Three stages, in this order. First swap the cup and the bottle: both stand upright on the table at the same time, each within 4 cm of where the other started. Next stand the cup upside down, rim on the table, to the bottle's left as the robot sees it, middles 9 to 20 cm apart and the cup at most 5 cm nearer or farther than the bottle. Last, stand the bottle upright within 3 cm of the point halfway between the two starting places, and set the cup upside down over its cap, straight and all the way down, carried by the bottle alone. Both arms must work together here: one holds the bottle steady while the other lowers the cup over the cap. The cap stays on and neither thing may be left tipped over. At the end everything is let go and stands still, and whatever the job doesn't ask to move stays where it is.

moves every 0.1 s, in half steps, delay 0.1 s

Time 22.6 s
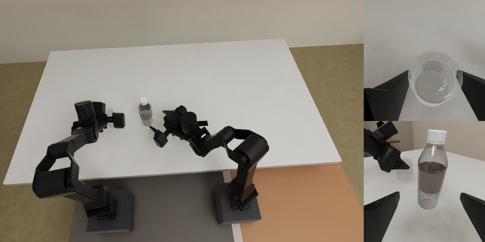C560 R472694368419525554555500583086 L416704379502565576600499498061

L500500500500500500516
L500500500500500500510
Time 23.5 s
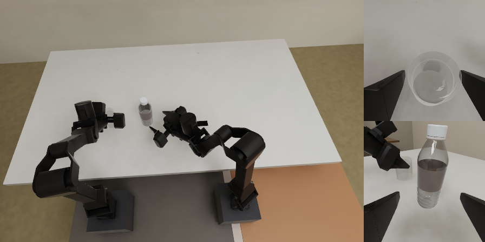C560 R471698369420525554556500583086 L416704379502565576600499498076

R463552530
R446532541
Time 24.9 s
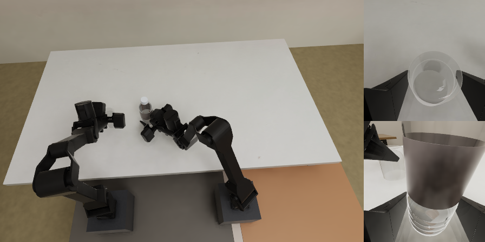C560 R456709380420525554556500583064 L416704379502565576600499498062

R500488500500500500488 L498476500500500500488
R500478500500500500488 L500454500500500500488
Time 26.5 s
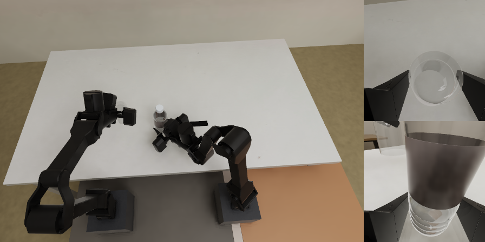C560 R478704364428526565567500574054 L440679371516566573598499479061

R536520468500506500500 L599424473500524500500
R517526485 L599424473500524500500
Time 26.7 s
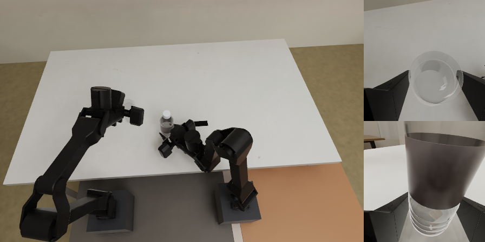C560 R482706360429525566568500573054 L451671368522566571596499471061

R504522496 L601426475502524500500
R502514498 L603430475500524500500
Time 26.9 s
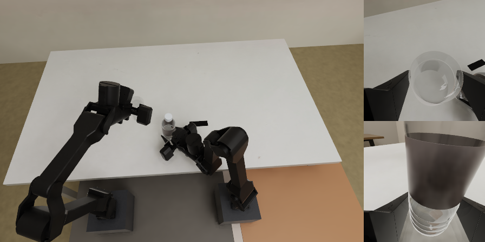C560 R482708360430525566568500573054 L461664366528566570593499463061

R500506500 L605442473500526500500
L607454471500526500500
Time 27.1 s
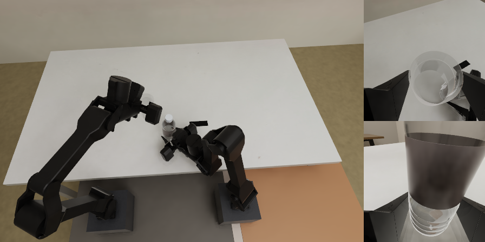C560 R482708360430525566569500573054 L472657363535566567589499455061

L589472478500520500500
L571482480500516500500
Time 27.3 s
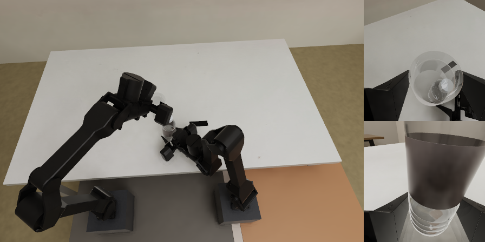C560 R482708360430525566569500573054 L482654361540566564585499447061

L538494490500508500500
L518498495
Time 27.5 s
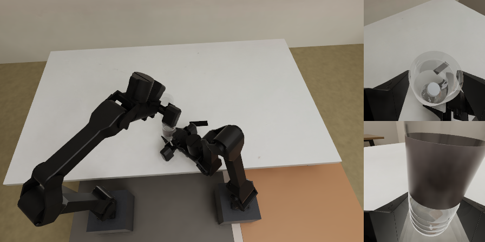C560 R482708360430525566569500573054 L486653359543566562583499444061

hold
hold
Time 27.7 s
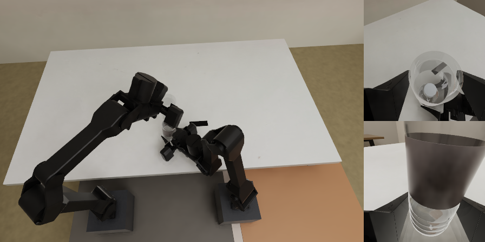C560 R482708360430525566569500573054 L487654359542566562583499445061

hold
hold
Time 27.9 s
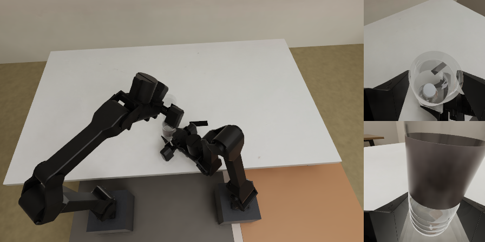C560 R482708360430525566569500573054 L487654359542566562583499445061

hold
L498508500
L498514500
L494534498
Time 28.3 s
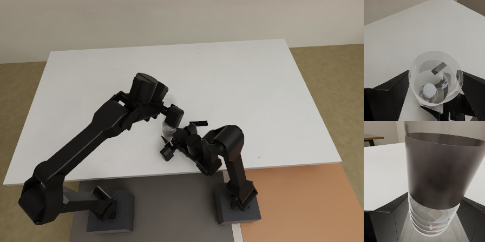C560 R482708360430525566569500573054 L487655359542566562583499445061

L492550498
L496562498
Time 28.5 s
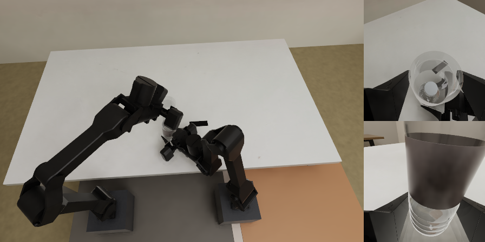C560 R482708360430525566569500573054 L486660359542566562584499445061

L500564500
L500562500
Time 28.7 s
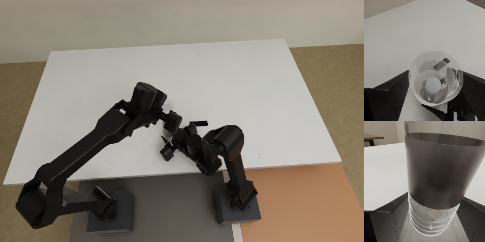C560 R482708360430525566569500573054 L485666359542566562584499445061

L500558500
L500538498
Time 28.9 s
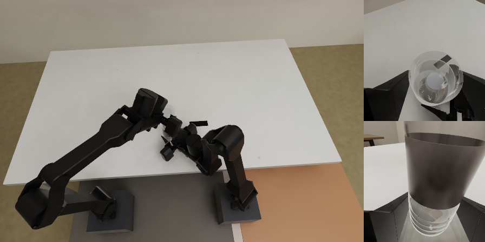C560 R482708360430525566569500573054 L485672359542566563584499445061

L500522498
L500508500
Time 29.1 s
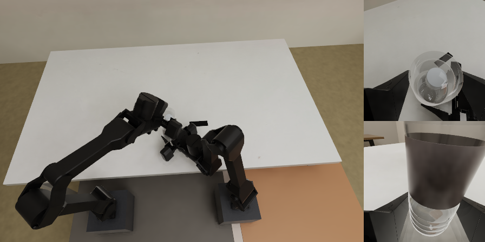C560 R482708360430525566569500573054 L485674359542566563584499445061

hold
hold
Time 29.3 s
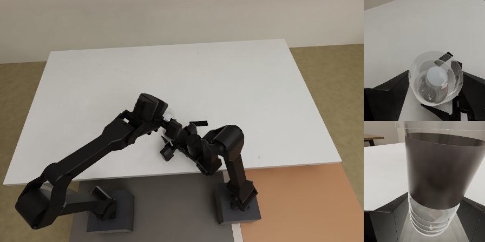C560 R482708360430525566569500573054 L485674359542566563584499445061

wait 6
L504502500
L504506500
L504510500
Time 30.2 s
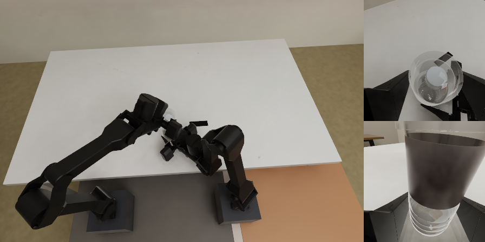C560 R482708360430525566569500573054 L486675359542566562583499445061

L502510502
L502504502502500500526
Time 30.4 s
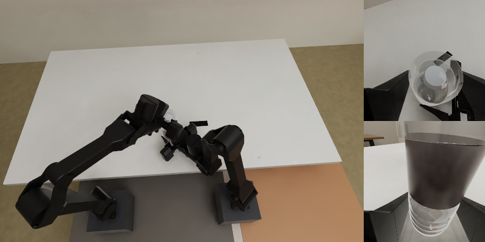C560 R482709360430525566569500573054 L486676359542566562583499445061

L500502500500500500526
L500502500500500500516
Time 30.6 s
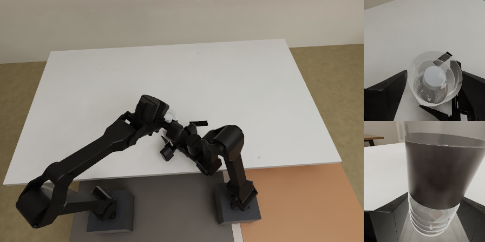C560 R482709360430525567569500573054 L486676359542565563583499444089

hold
R500500500500500500514
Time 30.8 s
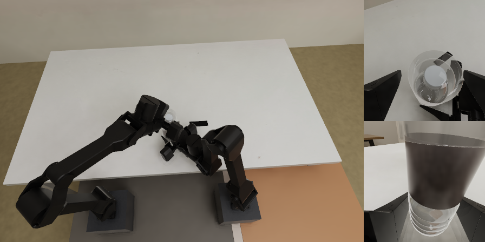C560 R482709360430525567569500573054 L486676359542565563583499445086

R500500500500500500512
R500500500500500500507
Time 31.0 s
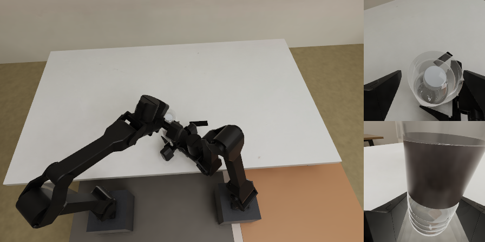C560 R482709360430526567569500573070 L486676359542565563583499445086

hold
hold
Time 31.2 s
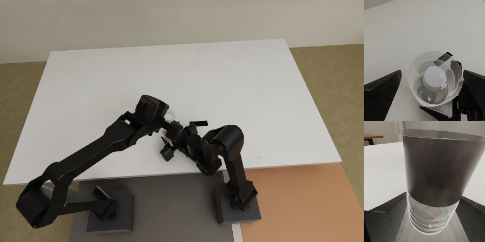C560 R482709360430526567569500573066 L486676359542565563583499445086

hold
hold
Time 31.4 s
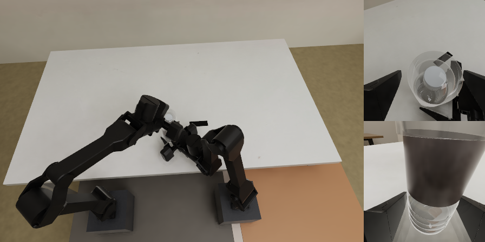C560 R482709360430526567569500573065 L486676359542565563583499445086

hold
R500498500500500500505 L498494496
R500500500500500500505 L494490492
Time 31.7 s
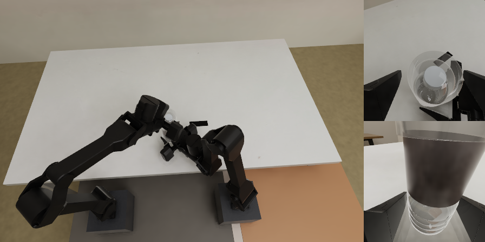C560 R482709360430525567569500573067 L486676359542566562583499445086

R502498498500500500515 L485472479
R506496494500500500512 L476456467
